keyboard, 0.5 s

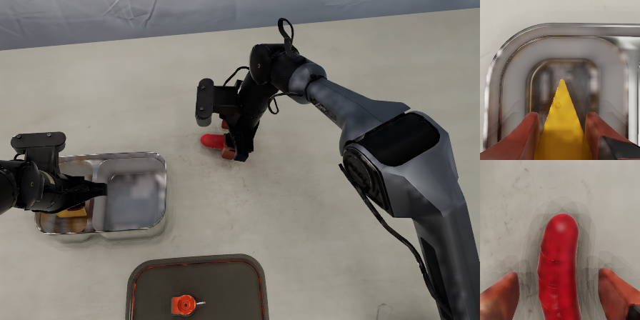R -22 705 450, -33 94 -1, 0 1 100, 61. L -296 688 322, -2 94 35, 100 0 7, 35. Camera 729, 0 87 50, 100 0 0

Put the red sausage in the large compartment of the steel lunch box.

R> x42 L> w1 z15
